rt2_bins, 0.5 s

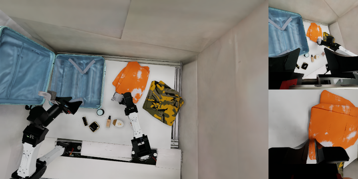R 435 -122 33, 45 43 -78, 88 -36 30, 22. L 360 162 370, 80 -44 -42, -22 -85 47, 95. Camera 321 -192 1170, 16 1 -99, 9 -100 1

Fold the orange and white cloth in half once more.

0 128 127 130 128 129 128 255 128 128 128 128 128 128 0
